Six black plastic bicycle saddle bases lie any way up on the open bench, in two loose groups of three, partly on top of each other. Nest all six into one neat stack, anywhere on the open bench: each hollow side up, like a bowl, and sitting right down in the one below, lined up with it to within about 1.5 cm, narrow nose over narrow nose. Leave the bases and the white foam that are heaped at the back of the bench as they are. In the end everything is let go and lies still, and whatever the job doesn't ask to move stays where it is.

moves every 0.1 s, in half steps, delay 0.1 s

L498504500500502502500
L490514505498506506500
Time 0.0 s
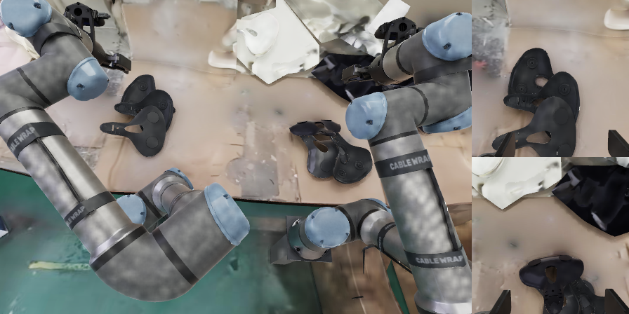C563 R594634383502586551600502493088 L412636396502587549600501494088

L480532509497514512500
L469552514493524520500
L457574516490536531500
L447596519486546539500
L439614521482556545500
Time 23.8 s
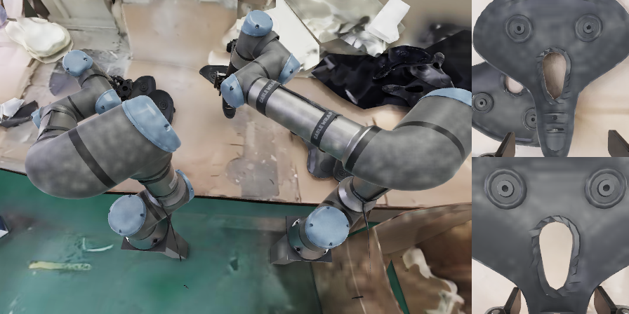C563 R498686410480598509598520502072 L390703419501595531482531407088

R523702515514520463490
R524666509512516469490
R520622505511512477490
R514580501507508484490
R510544499504504492490
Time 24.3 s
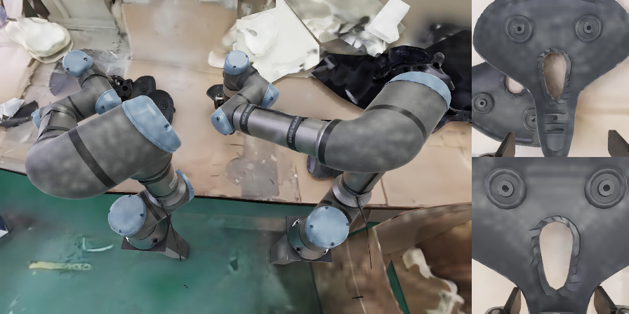C563 R501711412497599517600504494072 L390703419501595531482531407088

R506522498
R504512498
R502506498
hold
hold
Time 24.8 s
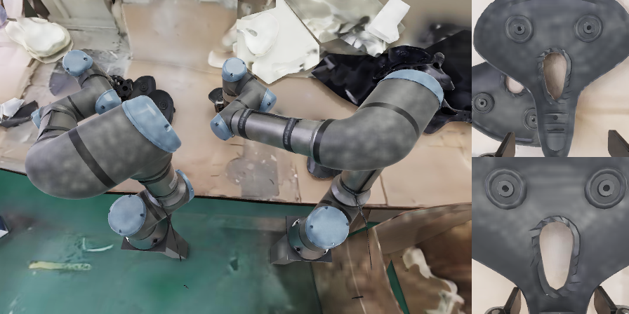C563 R502714411499598517600502493072 L390703419501595531482531407088

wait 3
R498504502 L500510506
R498512502502500498490 L503518510
R498518502 L503528512500500498500
R498524502 L503534514
R500526502 L505540514
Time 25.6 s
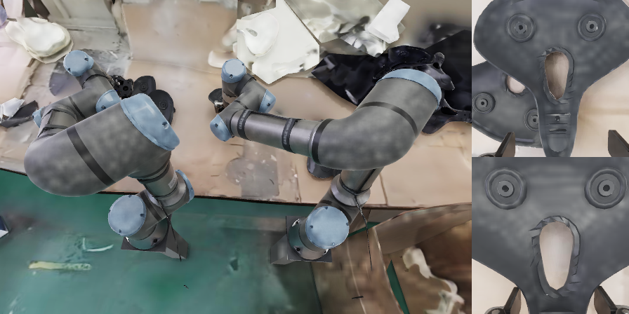C563 R501716411500598518600501493072 L390705420501595531482531407088

R500528502 L505542514
R500528502 L505542514500502498500
R500528502 L505542514
R500528502 L505544514
R500528502 L503544514
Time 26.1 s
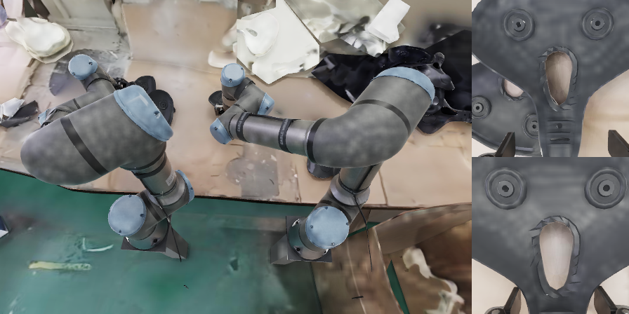C563 R501720412500598518600501493072 L391710423502595532482531407088

R500528502 L503544512
R500528502 L503544512
R500528502 L503542510
R500530502 L505540510
R500526502 L504532508
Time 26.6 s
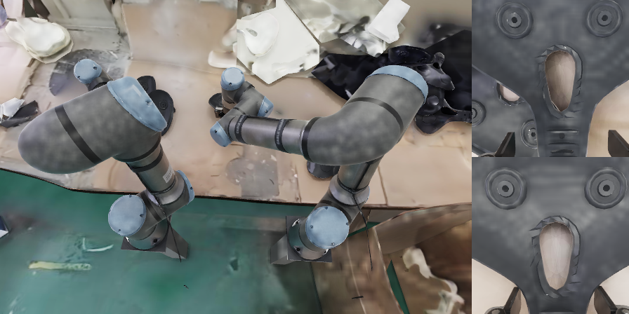C563 R501724412500598518600501493072 L391716425502595532482532407088

R500520502 L502524506
R502514502 L502516502
R502508502 L502512500
R502506502502500500516 L502508500500500498460
R502504502502500500516 L502506498500500498460
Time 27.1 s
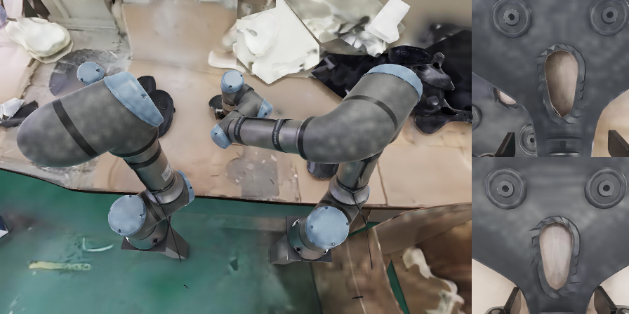C563 R501726412500598518600501493072 L391719426502595532482532407088

R502502502502500500517 L502504498500500498460
R500502502502500500517 L502504500
R500496500500500500516 L500496500500500500460
R500490498 L500488500500500500460
R500478494 L500476500500500500460
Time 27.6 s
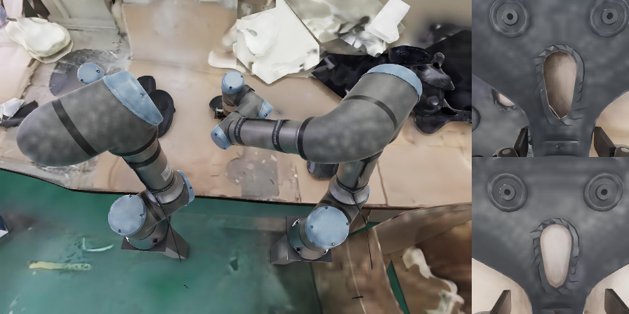C563 R501726412500598519600501493087 L391720426503595532482532407066

R500466492 L500464500500500500460
R498454492 L498454502
R498450492 L498448502
R503450490494488492500 L498446502
R507450490485476485500 L498444502
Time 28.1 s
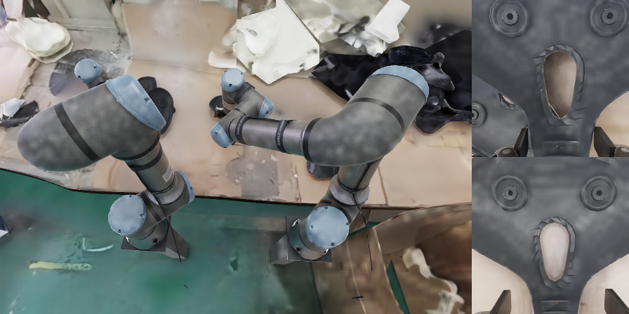C563 R502722411501598519600500493087 L392715425504595531482531407066

R517452487477464477500 L502446502500484496490
R523456487471458473500 L506446500499468490490
R531458488467454472500 L516450499499454486490
R537462488465454472500 L524452497499446482490
R539466488463452472500 L530456496499442480490
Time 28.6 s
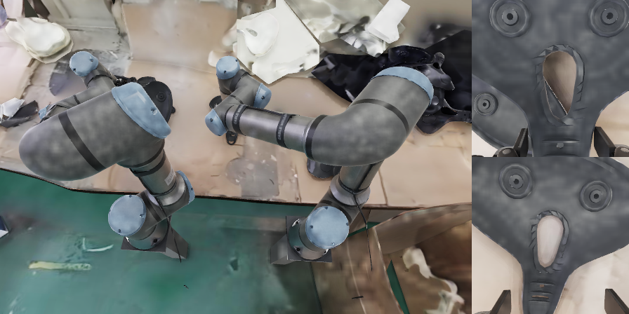C563 R505715409511599507598488514087 L393708425504595531496531405066

R541466488461452474500 L534460496499438480490
R541466488459452476500 L536462496497438478490
R541466488457454478500 L538464496497438478490
R534472490463464484500 L528472497497450482490
R526478493471472489500 L520478497499462486490
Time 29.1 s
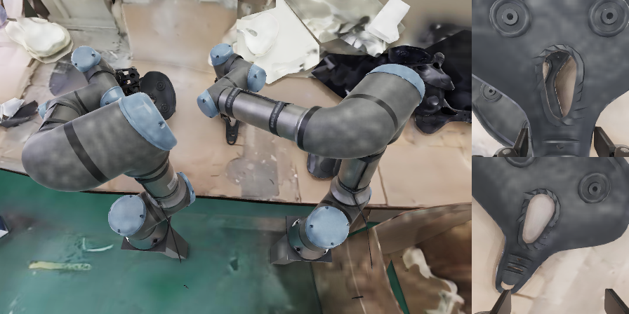C563 R511711408524597491590481541087 L398703424505595531529528409066

R518484493478482493500 L512486499500472492490
R512488495484486495500 L506490500500480494490
R510490495488490497500 L504492502500484496490
R508492498490490497500 L502494502500486496490
R508492498490492497500 L500494502500488496490
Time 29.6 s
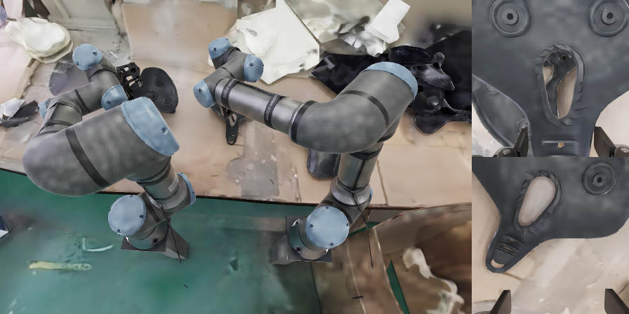C563 R513709407528595484585483550087 L399702424505595531542526413066

R508494498490492497500 L498494502500488498490
R506494498490492497500 L498494502500488498490
R506492498490492499500 L498494502500488498490
R506492498490492499500 L498494502500488498490
R506492498492494498500 L500494502500490498490
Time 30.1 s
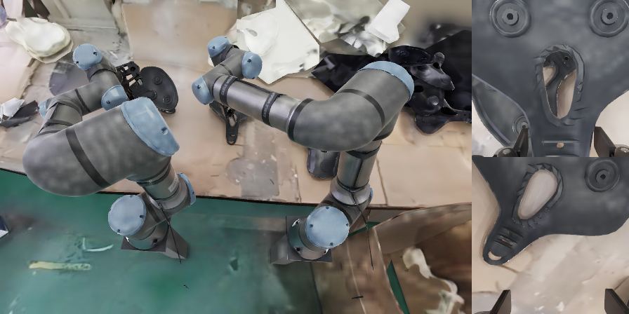C563 R514708407531593481582484555087 L399702424505595531548525416066

R504494498494496498500 L500494502500492498490
R504496500 L500494502
L498494500
L498494500
L498494500
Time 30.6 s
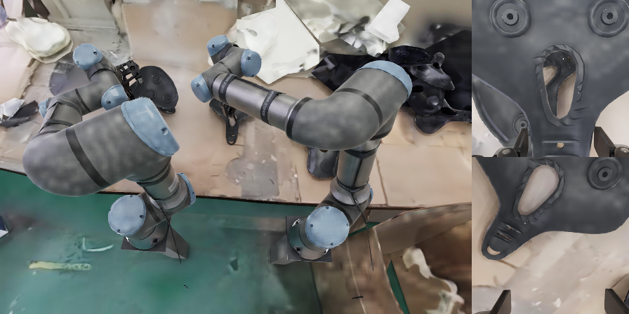C563 R515708407532592479581485557087 L399702424505595531551524418066

L498496502
L500496500
L500498500
hold
hold
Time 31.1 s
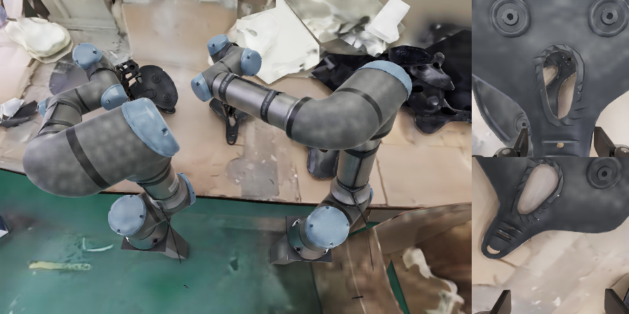C563 R515708407532592479581485557087 L399701424504595531551524418066

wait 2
R518496501498502500500
R574486506494512500500
R653472508488524501500
R738456498482536501500
R710460495484532501500
R759450473478540503500
R785444443476548507500
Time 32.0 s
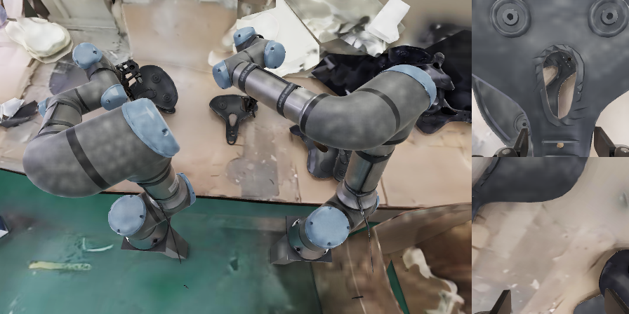C563 R540703407528591468588489546087 L399701424504595531551524418066

R734454446480540507500
R750448419478546509500
R739448400479546511500
R684460417484536509500
R668462409484534509500
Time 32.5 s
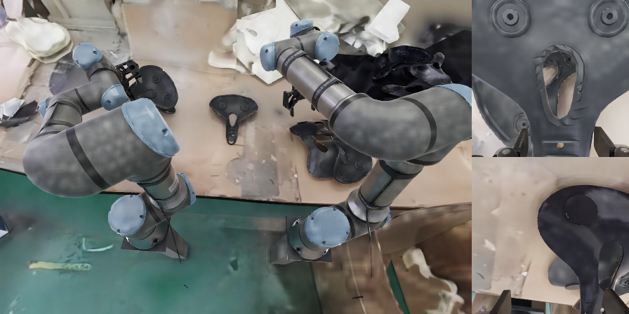C563 R578696397515587453597497525087 L399701424504595531551524418066

R624470426488526507500
R585478444492518504500
R552486463494512504500
R529492479498506502500
R513496487
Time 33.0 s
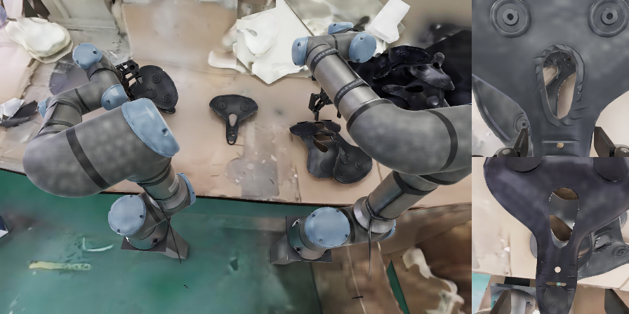C563 R593692389507585448599500514087 L399701424504595531551524418066

R506498494
R504498496
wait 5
L502500502
L510502503500498500490
L522504505500494498490
L536506508498490496490
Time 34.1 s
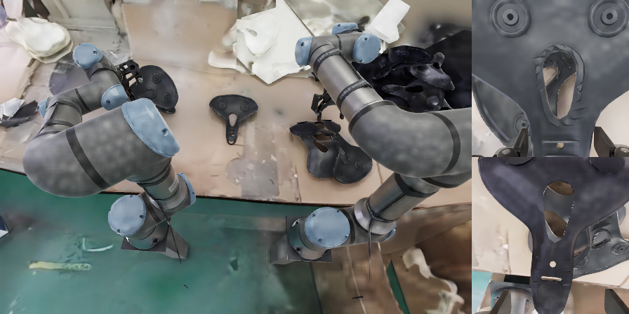C563 R594692388507585448599501513087 L400701424505595531552524418066

L553508511498486496490
L571512512496482494490
L587514516496476494490
L603516515494472492490
L617516514494470492490
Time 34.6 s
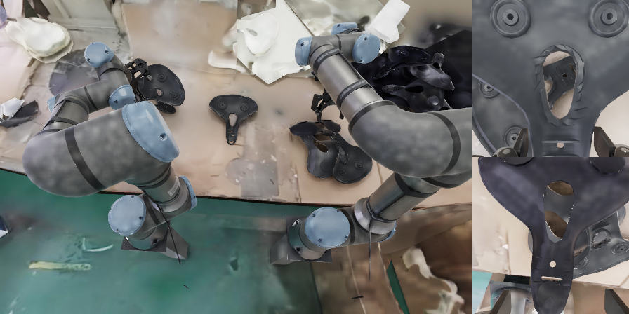C563 R594692388507585448599501514087 L410702426504595530560521423066

L629516513493466490490
L639516511495464490490
L649518506495462490490
L656518500495458490490
L664520494495458490490
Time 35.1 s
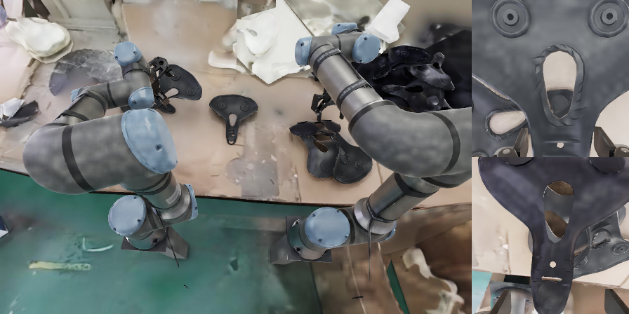C563 R594692388507585448599501514087 L430705428504596527574516434066

L670520487497456490490
L671520479498456492490
L673518473500454492490
L672518465500454492490
L670518459501456490490
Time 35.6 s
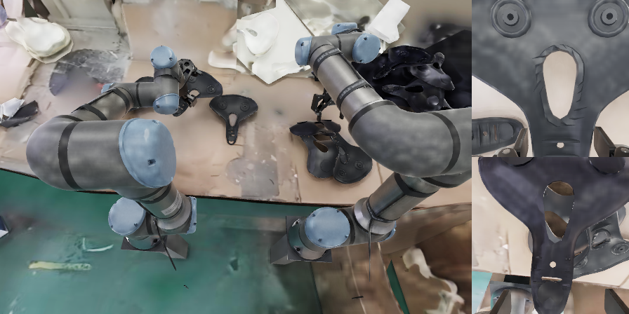C563 R594692388507585448599501513087 L456708425503596527588511453066

L666516454501456490490
L660516448503458490490
L651514444503460490490
L641514443503462490490
L631512441505464490490
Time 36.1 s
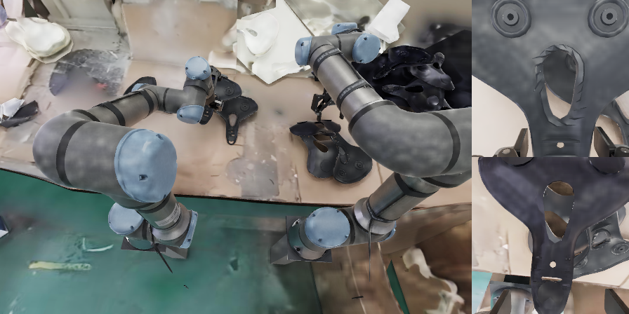C563 R594692388507585448599501513087 L480711418502596528596506473066

L619512444505466490490
L607510446506470492490
L594508449504474492490
L578506456504478494490
L562504465502482494490
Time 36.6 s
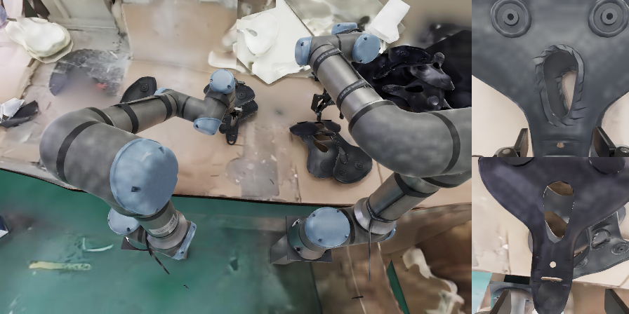C563 R594692388507585448599501513087 L496713409501595530599502489066

L543504474502488496490
L527502485502492498490
L516500491
L508500498
hold
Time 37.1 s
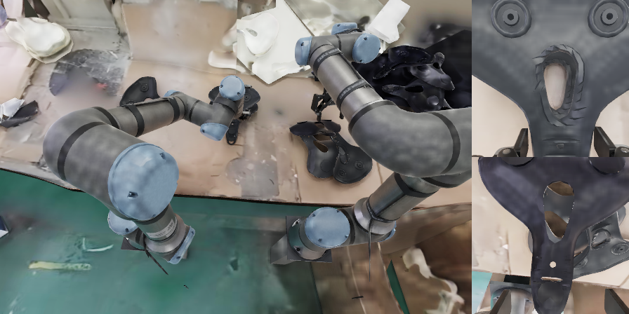C563 R594692388507585448599501513087 L502713406501595531600500495066

hold
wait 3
R498510500498504498500 L500506500
R496520498496506496500 L500512500
R496530498496510492500 L498520500
R496538496494510492500 L498524500
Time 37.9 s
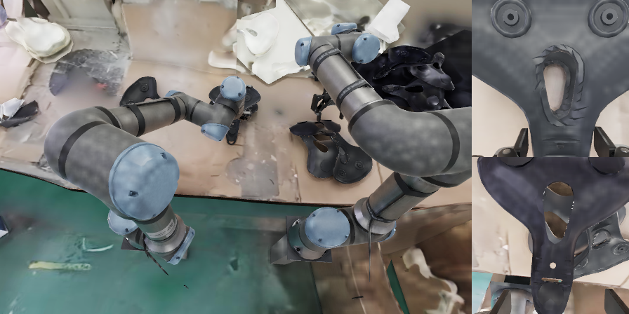C563 R594693388507585447599500512087 L502714407501595532600500495066

R496542494493510490500 L498528498498500500490
R496544492494510492500 L498530500
R497542488496508492500 L498530500
R499542486496506494500 L498530500
R499540482 L498530500
